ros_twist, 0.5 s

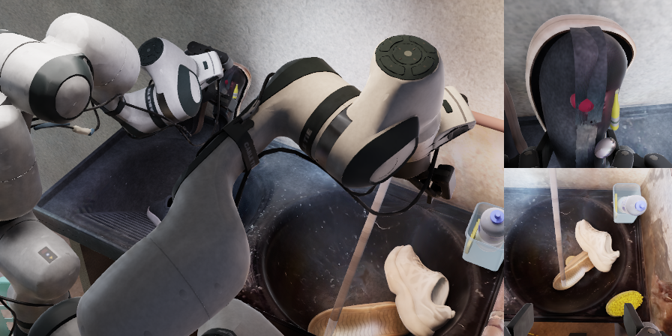R 288 -340 411, 42 1 -91, 0 -100 -1, 89. L 662 225 153, 66 -9 -75, -13 -99 1, 56. Camera -465 -487 1085, 66 37 -65, 49 -87 0

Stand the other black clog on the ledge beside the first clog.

right_twist: {linear: {x: 0.002, y: 0.000, z: 0.000}, angular: {x: 0.00, y: -0.01, z: 0.00}}
right_gripper: {position: 0.089}
left_twist: {linear: {x: -0.001, y: 0.001, z: -0.036}, angular: {x: 0.00, y: 0.00, z: 0.00}}
left_gripper: {position: 0.015}
